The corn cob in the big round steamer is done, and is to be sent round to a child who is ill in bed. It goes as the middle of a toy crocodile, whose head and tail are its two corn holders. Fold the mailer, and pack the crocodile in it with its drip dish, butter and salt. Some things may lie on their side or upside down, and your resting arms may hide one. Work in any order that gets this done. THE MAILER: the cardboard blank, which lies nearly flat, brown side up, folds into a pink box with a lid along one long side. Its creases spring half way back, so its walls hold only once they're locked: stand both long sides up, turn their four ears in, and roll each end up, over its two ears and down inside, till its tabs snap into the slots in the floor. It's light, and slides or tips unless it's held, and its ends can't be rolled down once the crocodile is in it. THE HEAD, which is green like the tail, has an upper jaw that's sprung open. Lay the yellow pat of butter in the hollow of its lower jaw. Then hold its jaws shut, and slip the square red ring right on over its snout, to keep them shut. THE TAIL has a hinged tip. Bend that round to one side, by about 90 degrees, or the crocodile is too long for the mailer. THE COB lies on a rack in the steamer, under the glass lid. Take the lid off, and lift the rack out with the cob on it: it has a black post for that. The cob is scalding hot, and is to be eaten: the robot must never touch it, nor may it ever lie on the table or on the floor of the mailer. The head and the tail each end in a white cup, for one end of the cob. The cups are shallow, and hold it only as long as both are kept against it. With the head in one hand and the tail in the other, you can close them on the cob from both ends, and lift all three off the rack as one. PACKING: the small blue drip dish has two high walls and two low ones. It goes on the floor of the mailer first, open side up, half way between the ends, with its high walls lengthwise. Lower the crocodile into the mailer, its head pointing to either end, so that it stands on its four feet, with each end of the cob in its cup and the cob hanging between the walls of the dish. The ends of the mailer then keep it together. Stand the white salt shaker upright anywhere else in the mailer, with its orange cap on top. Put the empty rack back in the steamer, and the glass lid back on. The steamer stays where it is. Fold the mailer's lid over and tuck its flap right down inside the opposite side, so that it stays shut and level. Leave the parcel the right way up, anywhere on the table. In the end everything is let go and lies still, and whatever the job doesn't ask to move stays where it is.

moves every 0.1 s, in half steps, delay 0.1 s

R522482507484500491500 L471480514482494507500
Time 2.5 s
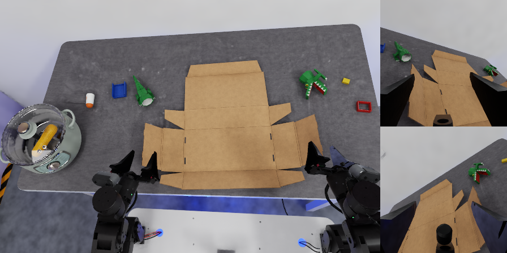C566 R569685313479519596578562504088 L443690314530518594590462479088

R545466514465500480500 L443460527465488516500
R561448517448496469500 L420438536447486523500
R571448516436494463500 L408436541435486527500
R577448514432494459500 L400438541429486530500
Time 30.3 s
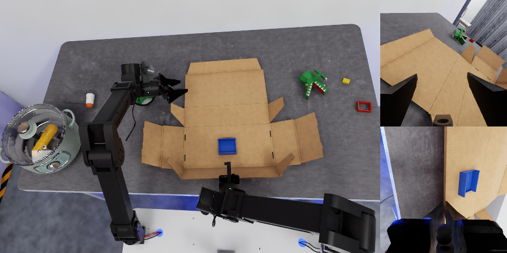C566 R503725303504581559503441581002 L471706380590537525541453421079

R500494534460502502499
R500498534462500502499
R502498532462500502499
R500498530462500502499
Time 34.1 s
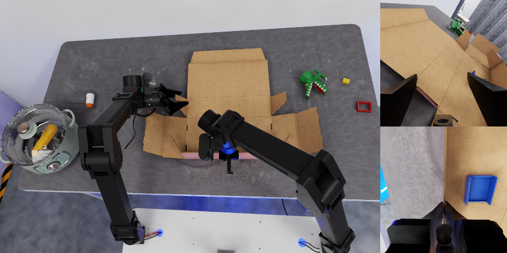C566 R504722319502600500506500600002 L470712370590538522538456419080

R498504502 L494490416518522501500
R500504502 L494506422524526503500
R500504502 L493516432526528505500
R500504502 L491524438526528505500
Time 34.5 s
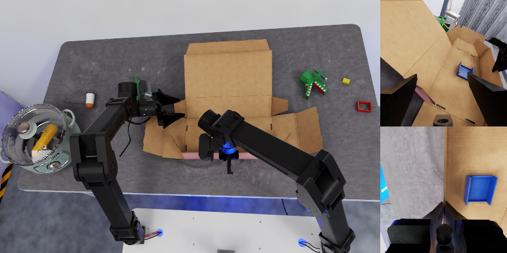C566 R504722319502600500506500600002 L468709357592535516527471408080

R500506502 L491528440524526507500
R500506502 L491528444522522507500
R498504502 L491530450516520507500
R500504502 L492526460508514506500
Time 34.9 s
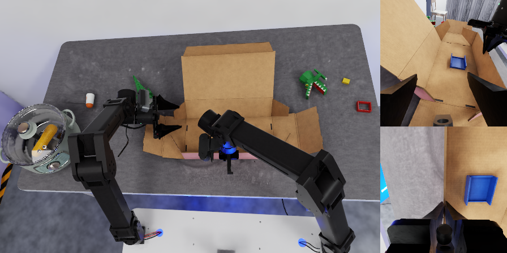C566 R504722319502600500506500600002 L467710349594532509512491401080

R500504502 L492526464504510508500
R500504502 L492524468504510508500
R500504502 L492524470502510508500
R500504502 L492522470500508508500
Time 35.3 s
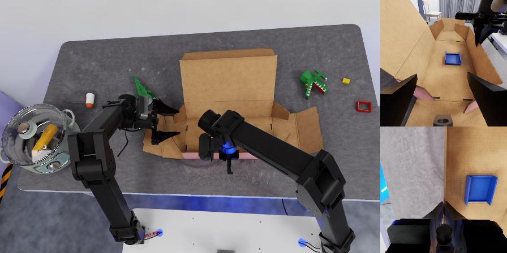C566 R504722319502600500506500600002 L466712344595531505505501400080

R500504502 L495520474500506508500
R498504502 L495524478496504508500
R498504502 L495528482492504508500
R500504502 L495526484490502509500
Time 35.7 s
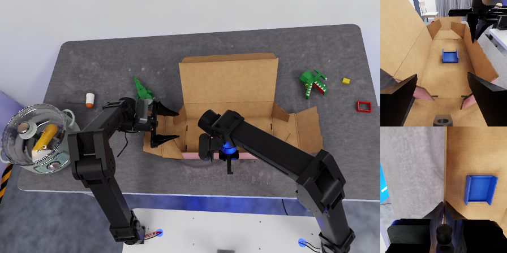C566 R504722319502600500506500600002 L465713343595531504502506400080

R500504502 L495524484490502509500
R498504502 L495524484491502511500
R498504502 L495524484489502511500
R500504502 L495524484489502511500
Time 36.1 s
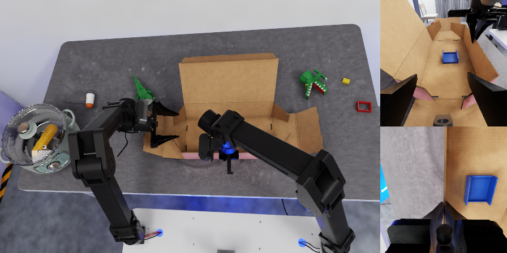C566 R504722319502600500506500600002 L465713343595530504502507400080

R500504502 L495524484489502511500
R498504502 L495524486489502513500
R498504502 L495524486489500513500
R500504502 L495524484489500513500
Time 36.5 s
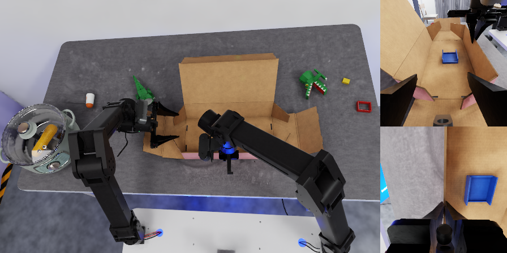C566 R504722319502600500506500600002 L465713342595530504502506400080

R500504502 L495524484489502513500
R498504502 L495524486489502513500
R498504502 L495524486489502511500
R500504502 L497524486489502511500
